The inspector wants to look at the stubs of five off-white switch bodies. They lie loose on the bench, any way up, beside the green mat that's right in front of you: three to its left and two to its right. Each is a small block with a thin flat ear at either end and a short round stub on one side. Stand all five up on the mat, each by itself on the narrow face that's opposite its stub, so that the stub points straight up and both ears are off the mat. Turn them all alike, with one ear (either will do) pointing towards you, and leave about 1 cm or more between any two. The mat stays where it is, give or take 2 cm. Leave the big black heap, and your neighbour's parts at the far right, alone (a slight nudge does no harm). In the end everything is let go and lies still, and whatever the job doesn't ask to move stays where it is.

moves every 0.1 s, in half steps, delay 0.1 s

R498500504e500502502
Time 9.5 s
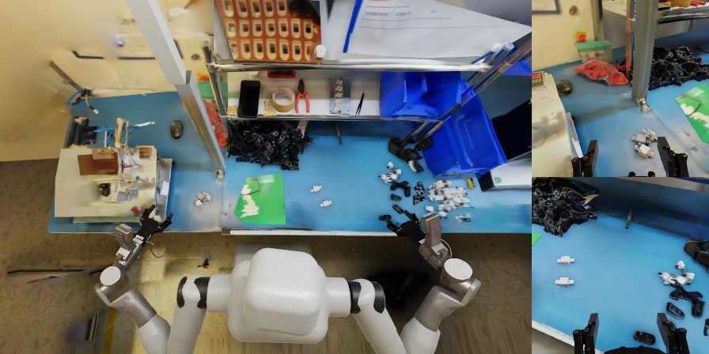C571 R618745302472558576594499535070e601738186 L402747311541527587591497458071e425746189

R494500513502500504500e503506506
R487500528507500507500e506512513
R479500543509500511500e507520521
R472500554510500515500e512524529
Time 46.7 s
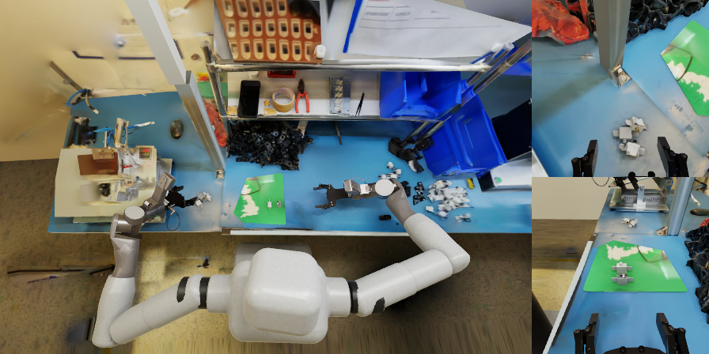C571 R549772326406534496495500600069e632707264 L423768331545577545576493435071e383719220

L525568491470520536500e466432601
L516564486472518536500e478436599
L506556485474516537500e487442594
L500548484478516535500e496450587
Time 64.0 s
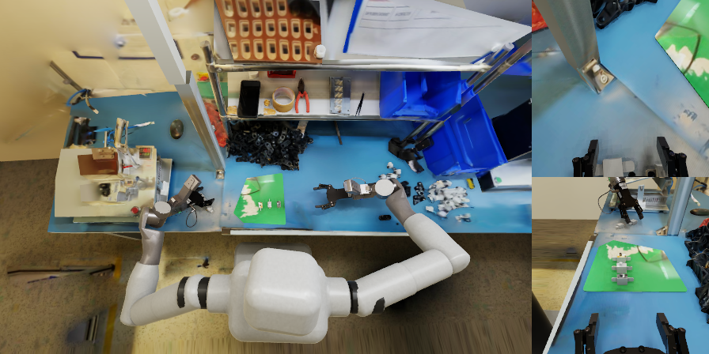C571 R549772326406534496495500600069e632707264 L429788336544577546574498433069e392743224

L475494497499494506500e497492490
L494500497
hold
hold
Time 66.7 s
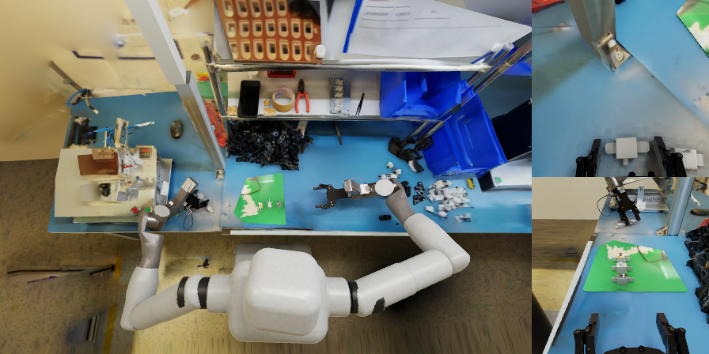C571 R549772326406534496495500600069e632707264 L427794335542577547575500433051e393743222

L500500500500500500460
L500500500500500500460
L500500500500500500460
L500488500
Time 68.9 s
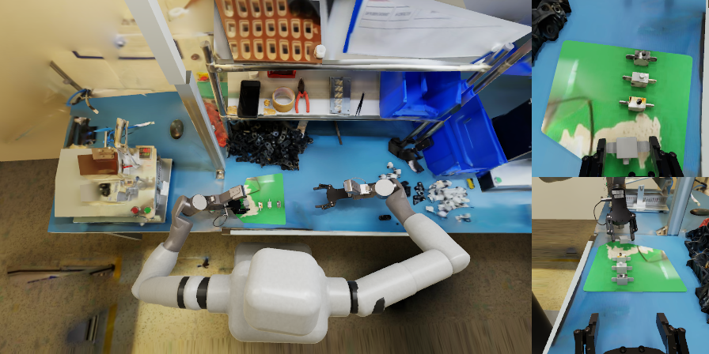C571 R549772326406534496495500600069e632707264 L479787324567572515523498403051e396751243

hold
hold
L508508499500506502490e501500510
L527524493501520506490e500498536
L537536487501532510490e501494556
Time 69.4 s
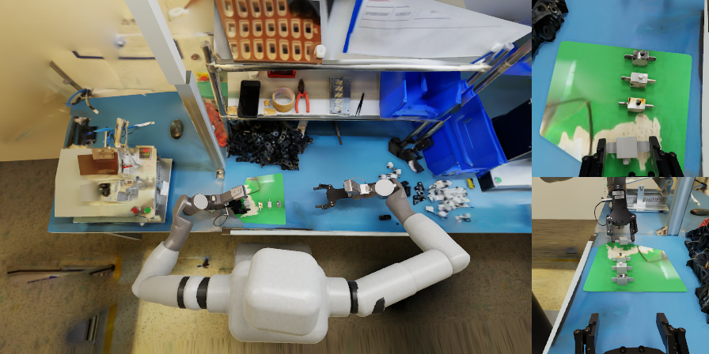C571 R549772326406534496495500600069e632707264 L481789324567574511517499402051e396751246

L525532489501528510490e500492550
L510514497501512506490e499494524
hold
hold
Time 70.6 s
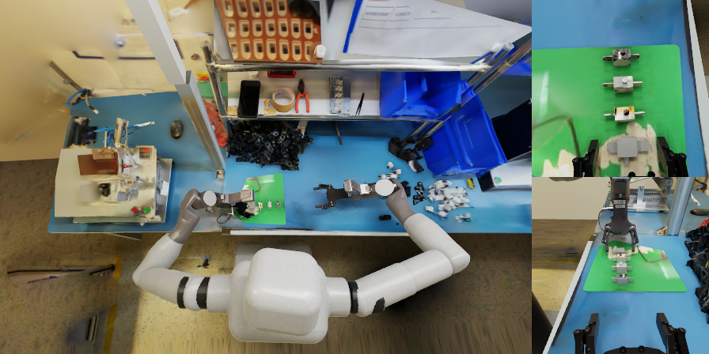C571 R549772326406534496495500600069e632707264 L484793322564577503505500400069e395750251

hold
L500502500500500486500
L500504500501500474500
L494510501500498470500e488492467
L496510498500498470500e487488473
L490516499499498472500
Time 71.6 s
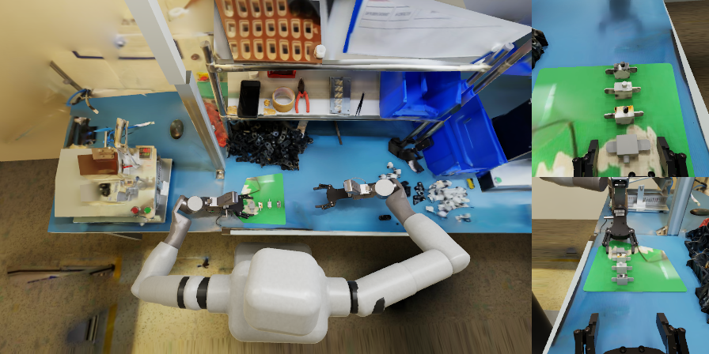C571 R549772326406534496495500600069e632707264 L485794322587550504505499400069e395750244

hold
hold
hold
L500500500500500500460
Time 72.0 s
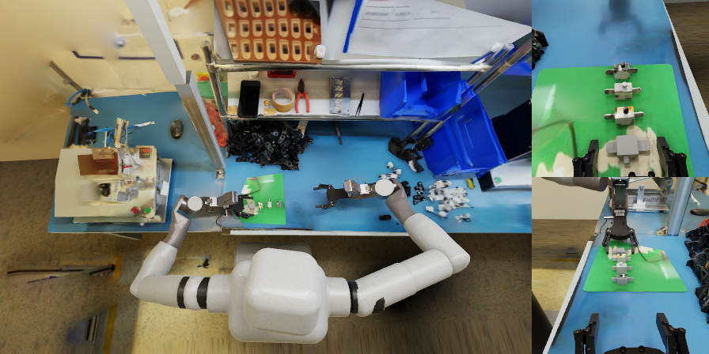C571 R549772326406534496495500600069e632707264 L485794322586550504505499400069e395750244

L500500500500500500460
L500500500500500500460
L500500500500500500460
L500500500500500500460
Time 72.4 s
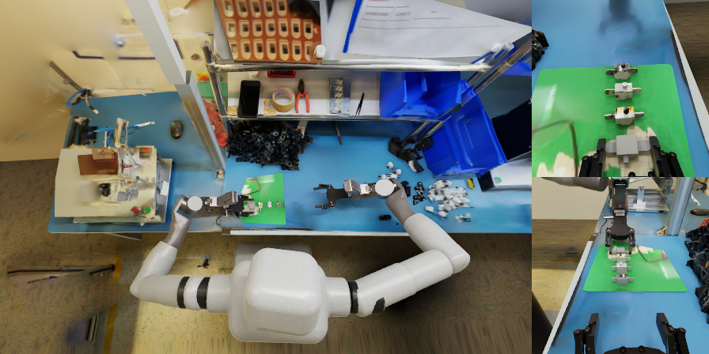C571 R549772326406534496495500600069e632707264 L485794322586550504505500400051e395750244

L500500500500500500460
L500488500
L500476500
L500470500
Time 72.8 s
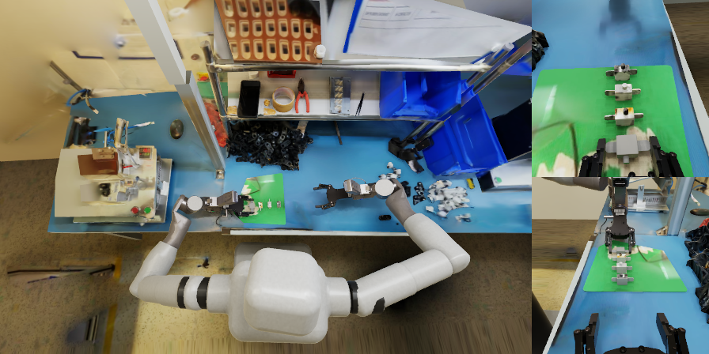C571 R549772326406534496495500600069e632707264 L485791322586550504505499400051e393748244

L498470500e481476506
L498482500e483480506
L498496500
hold
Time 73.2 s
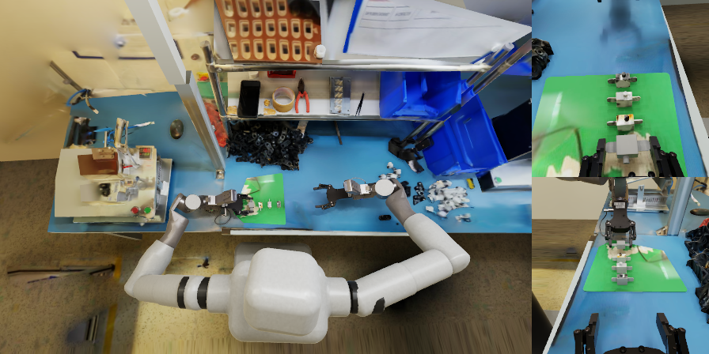C571 R549772326406534496495500600069e632707264 L484788322586550504505499400051e392746245

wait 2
L502500502502500502490e498498500
L503500508509502505490e499498506
L506502515517506510490e498496514
L509500527526508513490e497492525
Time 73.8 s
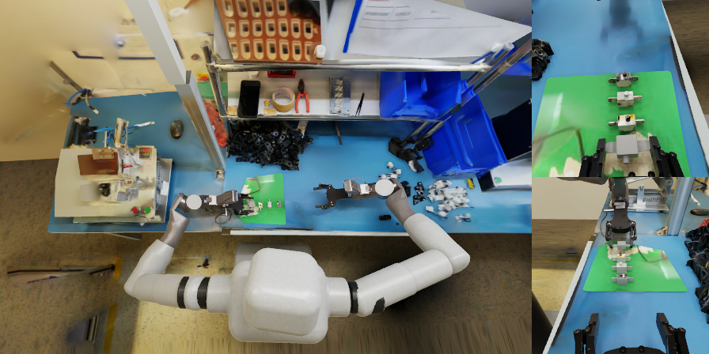C571 R549772326406534496495500600069e632707264 L485789324585553506503506400051e391745247

L512496535534510516490e494488531
L515492540541514519490e494484537
L518484546547518521490e493480541
L518476552553520522490e491476545
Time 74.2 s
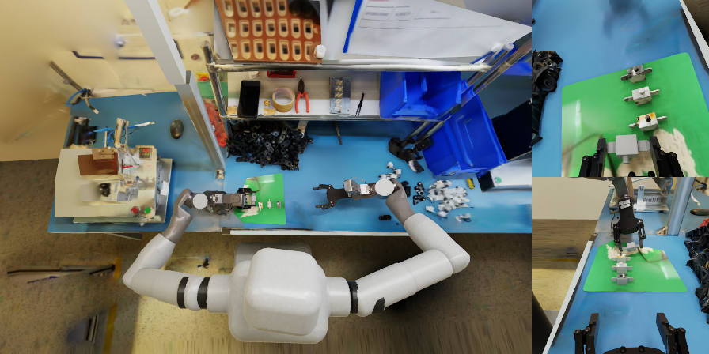C571 R549772326406534496495500600069e632707264 L487788333578561515491534406051e390742253

L520468552559524521490e491470545
L524458547561528523490e491464545
L525452541563530523490e489460546
L530444535567534522490e489454542
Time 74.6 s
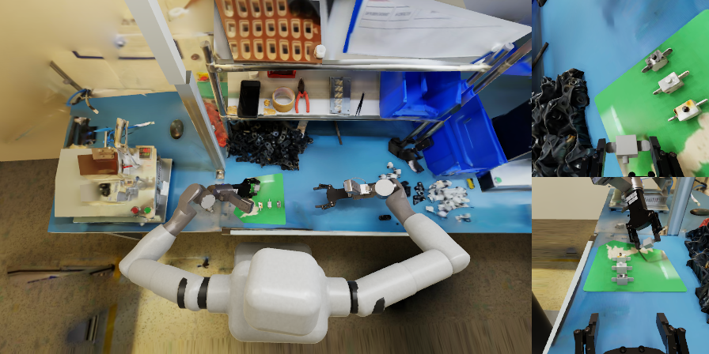C571 R549772326406534496495500600069e632707264 L492780343571563530467568434051e389736262

L529444523565538522490e488450538
L529444511563542523490e490446533
L524448499561544525490e489444527
L520456485557546525490e489442522
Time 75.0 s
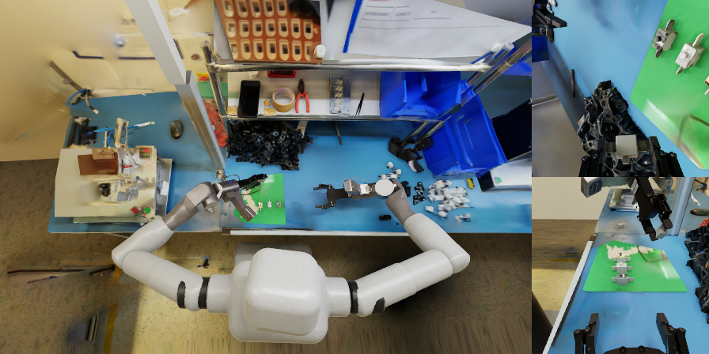C571 R549772326406534496495500600069e632707264 L497769346571559538442580485051e386725269

L513466474553548526490e488442516
L504480465548548528490e489442507
L493490461542546529490e488446503
L483500460536544530490e490448497
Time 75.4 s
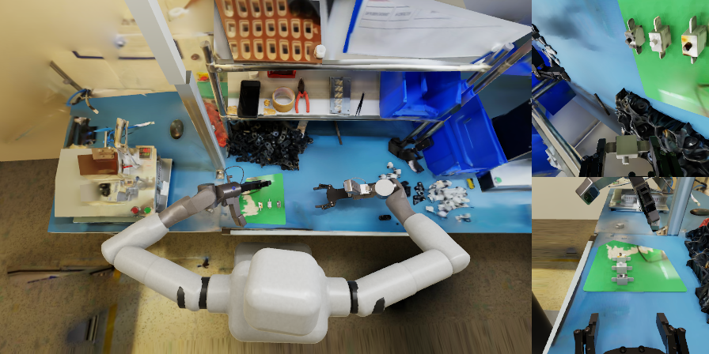C571 R549772326406534496495500600069e632707264 L499765339572560534431563535051e384714271

L473508461532540530490e489452493
L465514462526538531490e491456489
L459518463522534530490e490462485
L454518467518530528490e492466483
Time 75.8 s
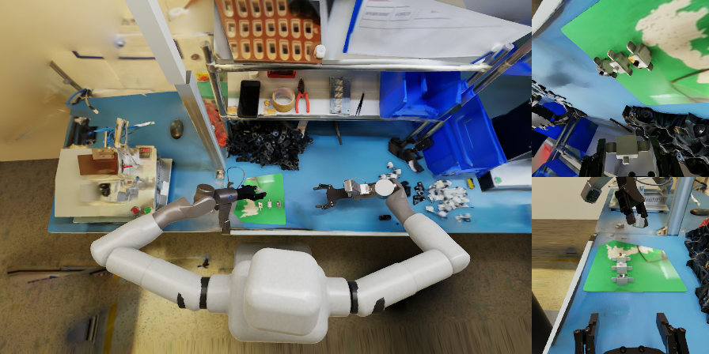C571 R549772326406534496495500600069e632707264 L492768331566570528434537565051e382706270

L452520470513526527490e492470483
L453518477511522525490e494476485
L455516481509516523490e494480485
L460512485506512519490e494484485
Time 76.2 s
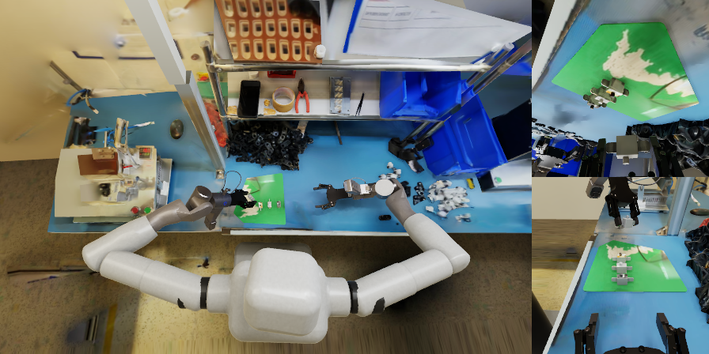C571 R549772326406534496495500600069e632707264 L482773326556579524440519578051e381701267

L468510486504512514490e497488488
L477506491503508510490e497492490
L485504496503504506490e497496494
L496500497e500498498
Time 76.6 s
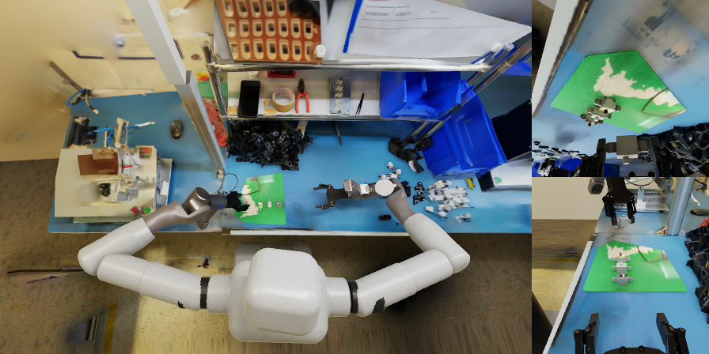C571 R549772326406534496495500600069e632707264 L477774324551583523444512582051e380699265

hold
hold
hold
hold
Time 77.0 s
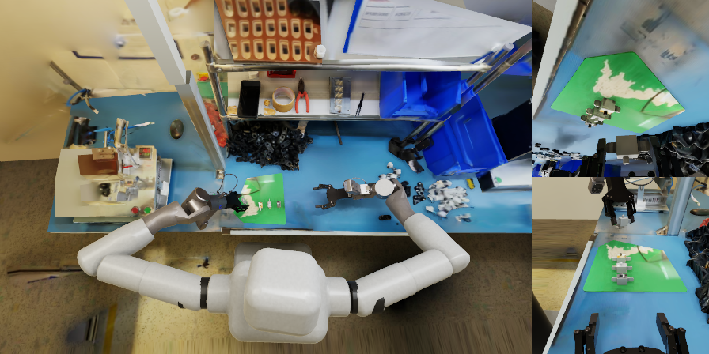C571 R549772326406534496495500600069e632707264 L477774324551583523444512582051e381698266

L508508503502504500490e506496513
L526526511506518501490e517490542
L538552514510538503490e533480575
L537572504511554507490e547472591
L519584488508562515490e557470592
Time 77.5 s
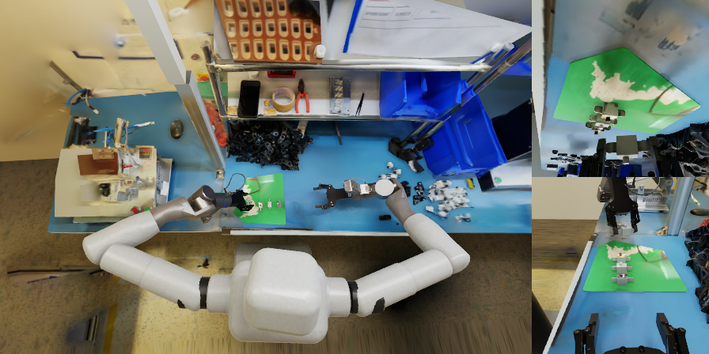C571 R549772326406534496495500600069e632707264 L484783325555582515467505594051e386695276

L500578480506558517490e556472576
L490554485504538514490e540480548
L489524495501514508490e517490520
L496506500
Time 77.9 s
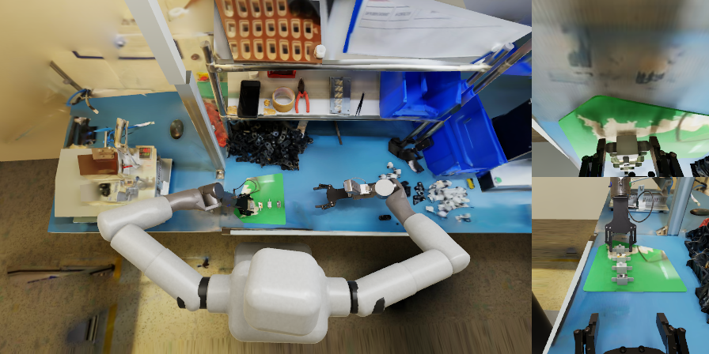C571 R549772326406534496495500600069e632707264 L483794322550586502495500600051e393691287

hold
hold
hold
L498500502500500500520
L498500502500500500520
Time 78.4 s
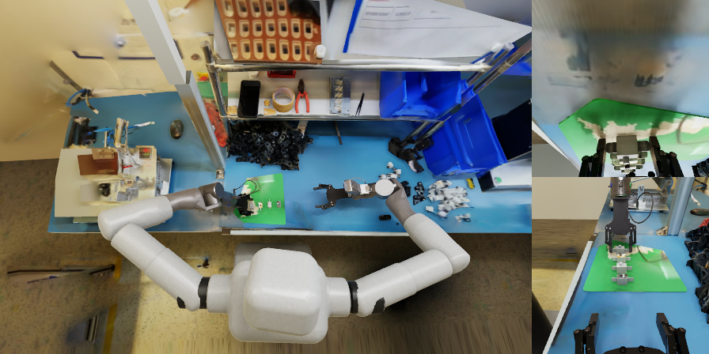C571 R549772326406534496495500600069e632707264 L483794322550587502495500600053e394691287

L500488500500500500516
L500476500e484516482
L502468500e481516480
L504468500
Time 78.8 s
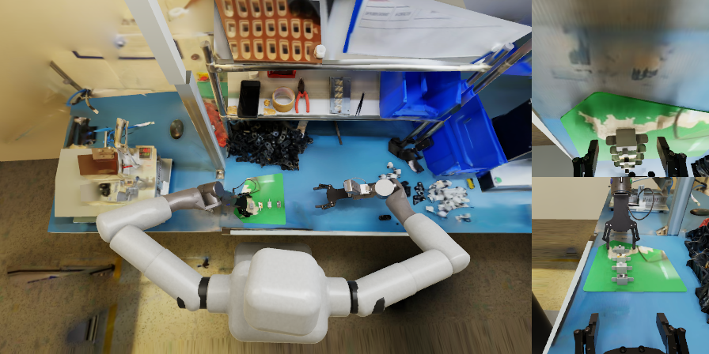C571 R549772326406534496495500600069e632707264 L483790322550587502495500600069e392691285

L504470500
L502480502
L502492502
hold
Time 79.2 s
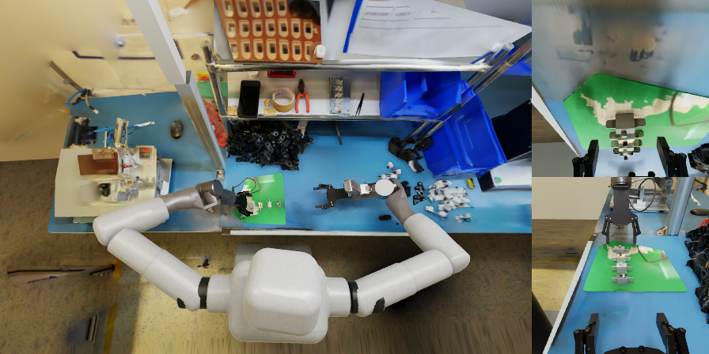C571 R549772326406534496495500600069e632707264 L483787323550587502495500600069e391692284

hold
L498498500500498498500e495504493
L488498503499490494500e481516476
L470498506497478492500e466530454
L451500508495468491500e455540429
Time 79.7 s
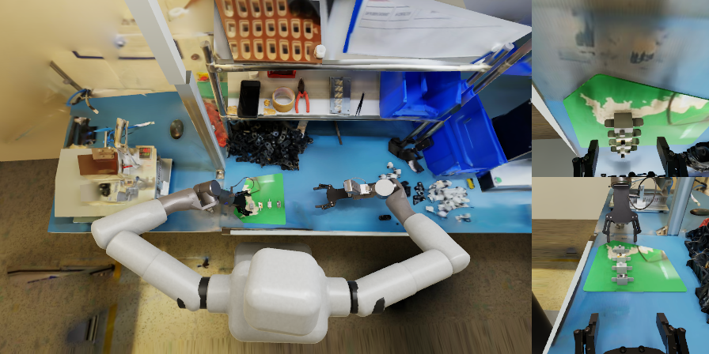C571 R549772326406534496495500600069e632707264 L480786324552585506487501599069e387694278

L433502510497462490500e453542409
L408506509497456494500e455538391
L389508501496452498500e463530380
L378510495496452502500e473518376
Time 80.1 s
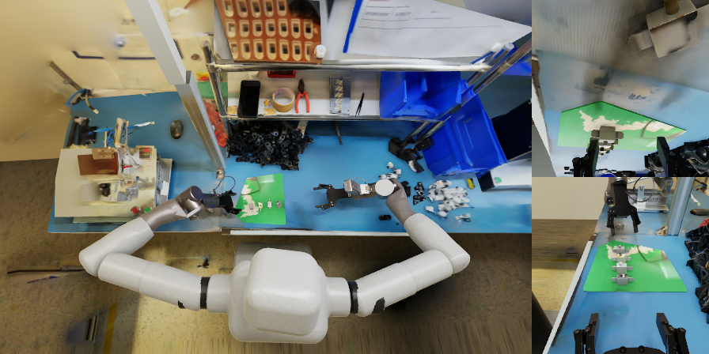C571 R549772326406534496495500600069e632707264 L462787326552583520458504591069e379701259

L376510487497456504500e484504383
L383508480497462508500e494494398
L405506479497470508500e501492421
L444502485498484504500e502494451
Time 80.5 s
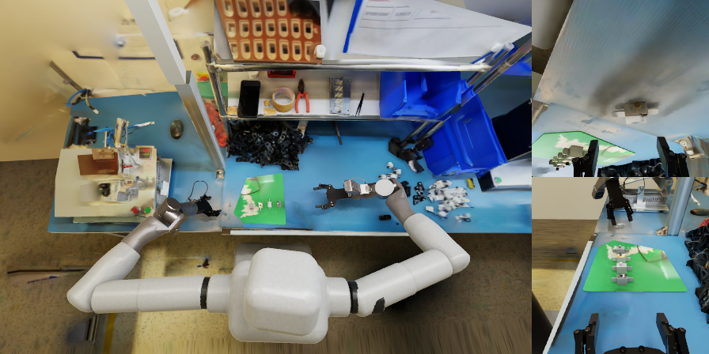C571 R549772326406534496495500600069e632707264 L439788323540586531435503576069e376702240

L477500493500494502500e502496480
L496500497
hold
hold
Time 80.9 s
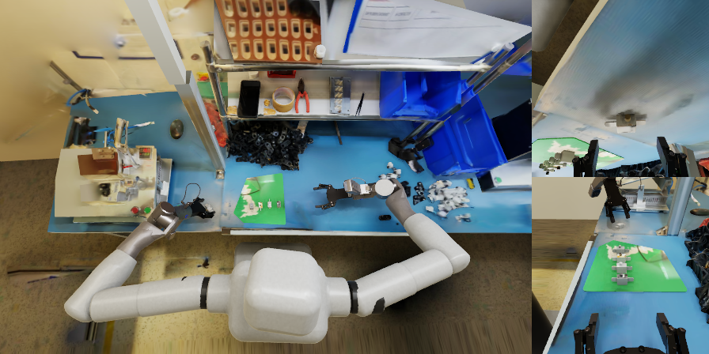C571 R549772326406534496495500600069e632707264 L436788322539586532433503574069e377701236

hold
L504514502498500502500e500502514
L508540503497500506500e498504536
L510548501495502507500e499506542
L505528495495502505500e499504524
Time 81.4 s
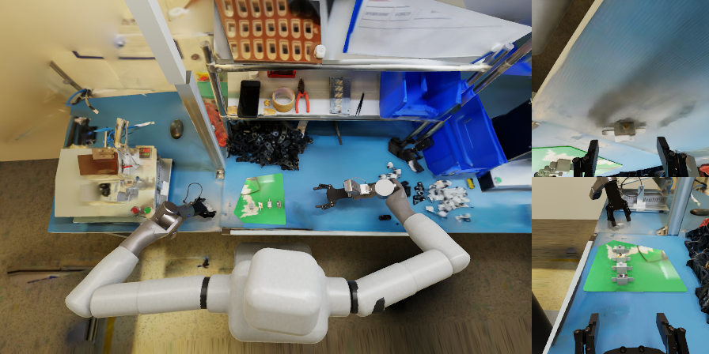C571 R549772326406534496495500600069e632707264 L438794322536588531433501574069e376702239

L502508498
hold
hold
hold
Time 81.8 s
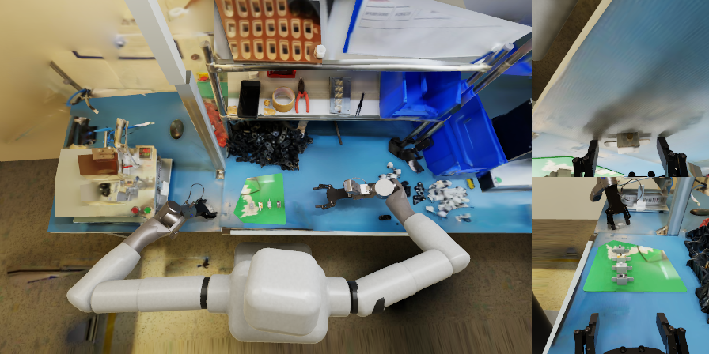C571 R549772326406534496495500600069e632707264 L438795322535589530433501574069e376702242

hold
L500500500500500500460
L500500500500500500460
L500500500500500500460
L500500500500500500460
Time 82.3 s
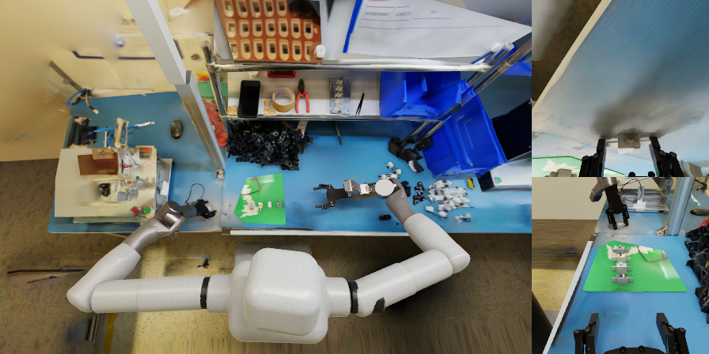C571 R549772326406534496495500600069e632707264 L438795322535589530433501574051e376702242

L500500500500500500460
L500500500500500500460
L500488500
L500476500
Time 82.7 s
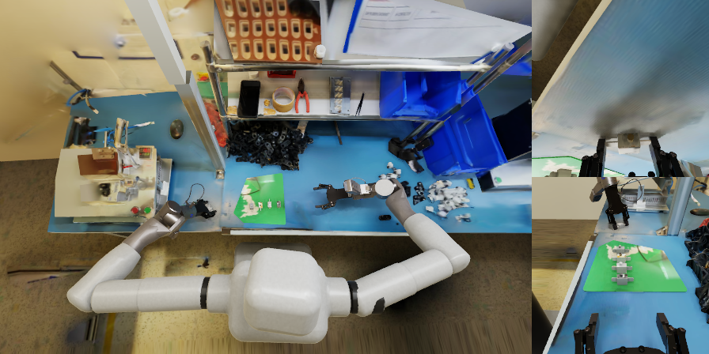C571 R549772326406534496495500600069e632707264 L438795322535589529433502574051e376702241

L498476502
L498488504
L498496502
hold
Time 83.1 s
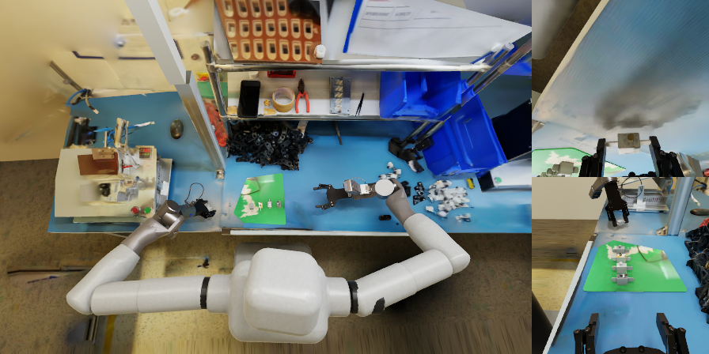C571 R549772326406534496495500600069e632707264 L438792322536589530433502574051e376702240

hold
L500498502e500500500
L505496505500498496490e500500500
L509494507501496494490e500500502
L511494511501492492490e500498504
L516492512499490490490e501498508
L518492514499488490490e499500510
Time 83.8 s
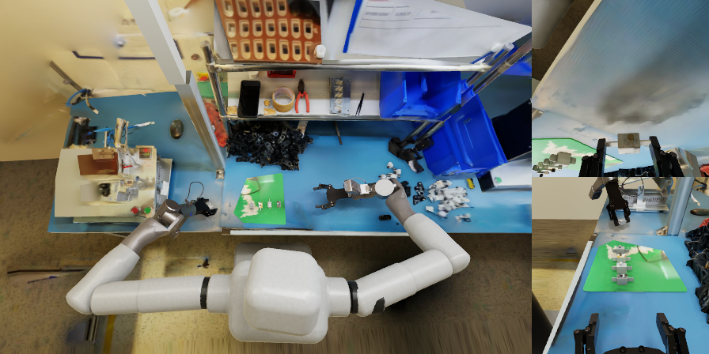C571 R549772326406534496495500600069e632707264 L440790324539586532429506571051e376702241

L522490517499486488490e499500510
L524488519496484484490e499500512
L525486523496480482490e499500512
L523488523496478482490e499500512
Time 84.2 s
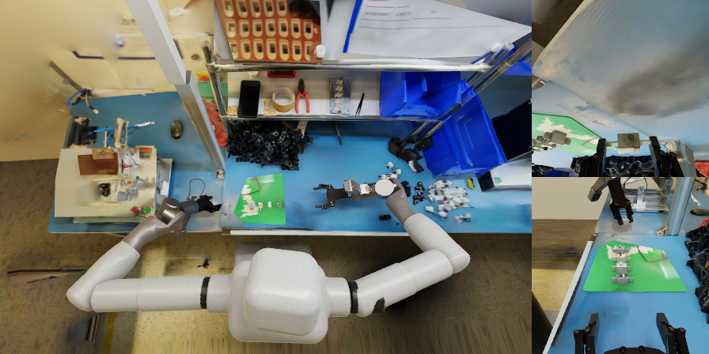C571 R549772326406534496495500600069e632707264 L446787328544582535422516561051e376702243

L523488523494476483490e500502514
L523488523492474483490e500502516
L523488525490474481490e500504516
L521492524488472481490e502506516
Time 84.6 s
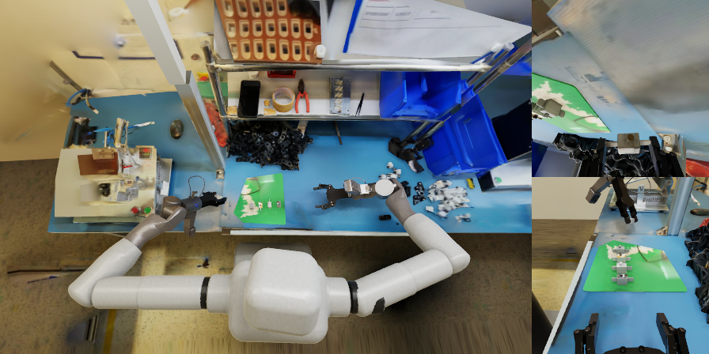C571 R549772326406534496495500600069e632707264 L451784333549578539415531543051e376702246

L517494522486470482490e502506514
L516496518481468480490e501508512
L514500514479468480490e501512512
L513504508478470483490e501514510
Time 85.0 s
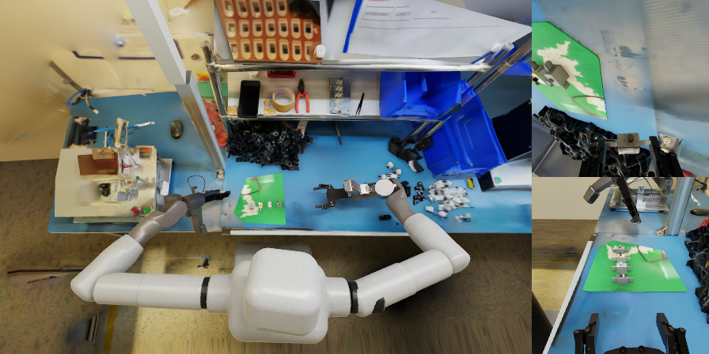C571 R549772326406534496495500600069e632707264 L455782337551576541414548517051e377704249

L512508503474470483490e501516510
L514510498472470481490e501518510
L515512492470470482490e503518508
L514514486468472482490e503518506
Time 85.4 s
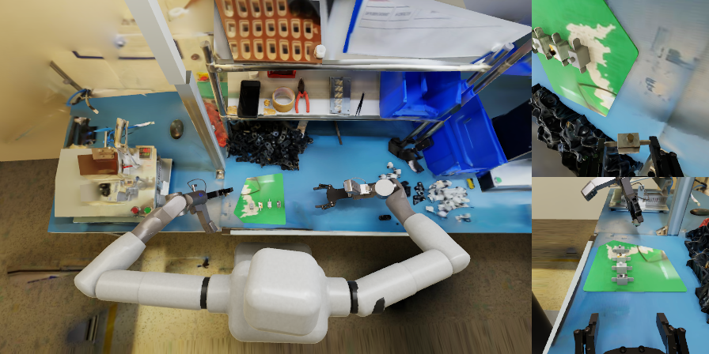C571 R549772326406534496495500600069e632707264 L458783337552577537421560487051e377706251

L516514482466474482490e503518506
L517514478466476484490e503518506
L521510473466480484490e502518504
L520506469466482484490e502518502
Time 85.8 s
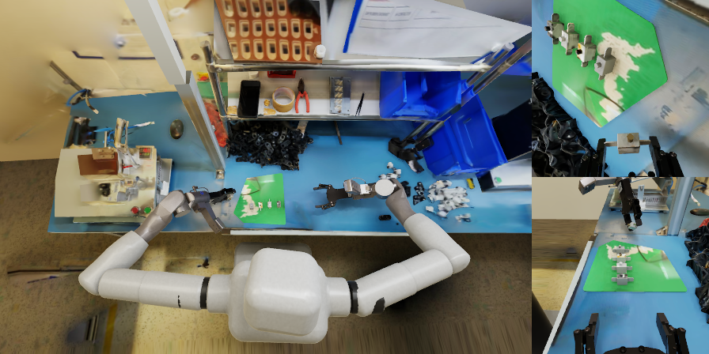C571 R549772326406534496495500600069e632707264 L462785332557578526434562458051e378710252

L520504469466484484490e502516502
L520502467466486484490e502514502
L520500467468488486490e502514500
L518496470472490487490e502514498
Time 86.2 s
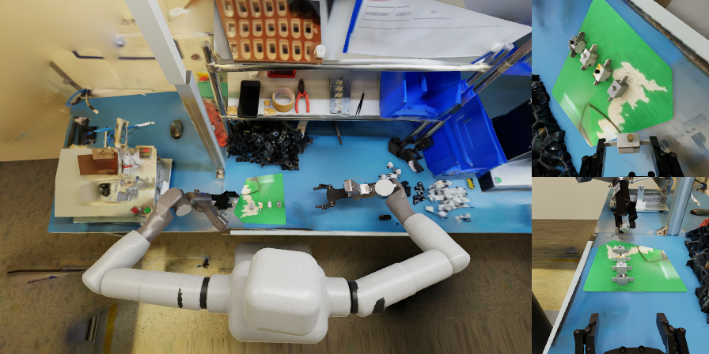C571 R549772326406534496495500600069e632707264 L467785325564576513447556436051e378713252

L519494472474492487490e502512498
L515494476478494489490e502510498
L511494478481494490490e502510498
L510494483485496492490e502508498
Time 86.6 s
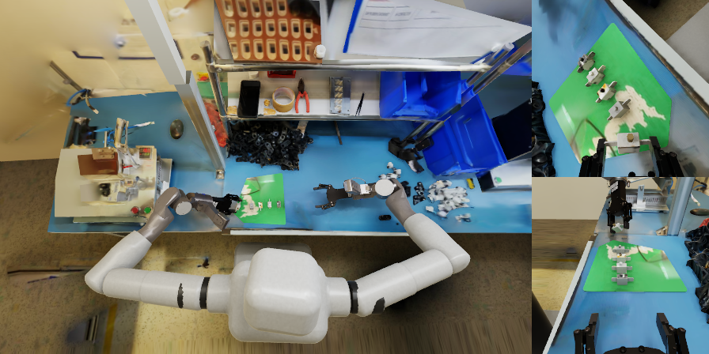C571 R549772326406534496495500600069e632707264 L470783320570571504455549425051e378715252

L508498487489498495490e502506500
L503500494494498497490e500504500
Le500502500
hold
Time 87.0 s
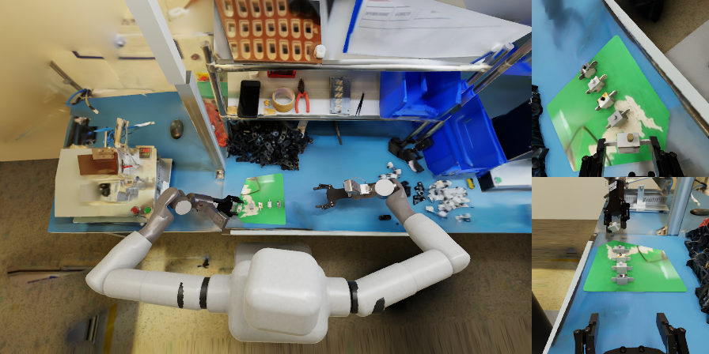C571 R549772326406534496495500600069e632707264 L471782318572569502457546422051e378716251

hold
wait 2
L504506503491492495490e504514502
L514522514470476484490e512550503
L517544522444458469490e526588495
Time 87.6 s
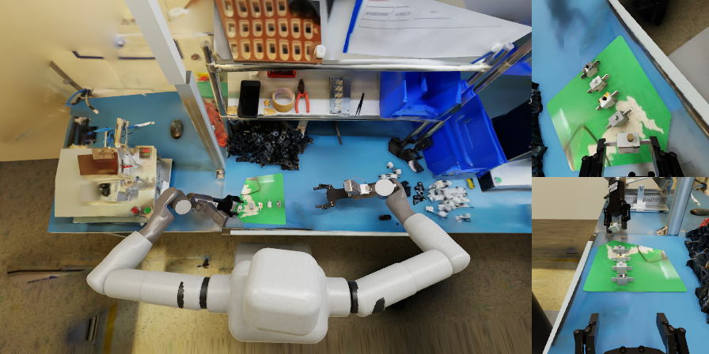C571 R549772326406534496495500600069e632707264 L473783320576565501466541415051e380721251

L513558521428446458490e536606480
L501560510431448460490e540596463
L496546500452464472490e530564466
L496522498480486488490e514528482
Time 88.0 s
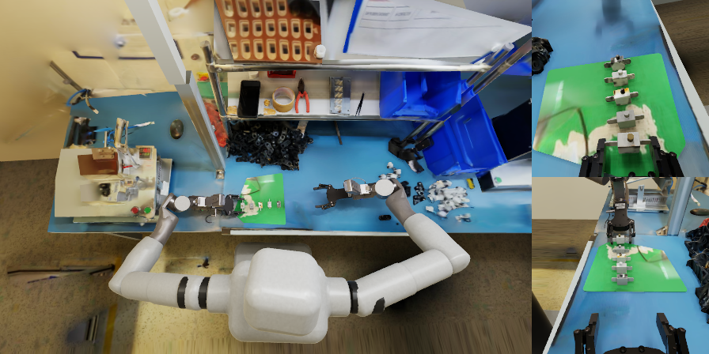C571 R549772326406534496495500600069e632707264 L474793322590544504504502400051e385736248

L498506498
hold
hold
hold
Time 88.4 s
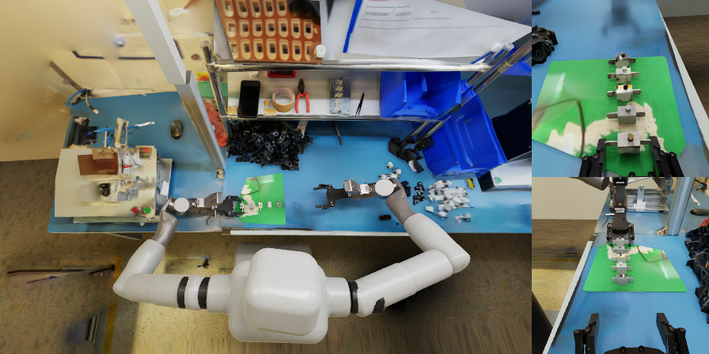C571 R549772326406534496495500600069e632707264 L474794322590543504505500400051e387739246

L500502500500500500520
L500500500500500500520
L500488500500500500516
L500476500
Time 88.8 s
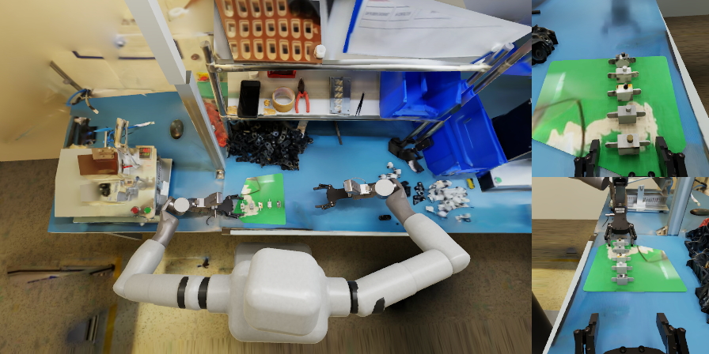C571 R549772326406534496495500600069e632707264 L474793322590543504505500400069e386738246

L500470500
L500470500
L500470500
L500472500
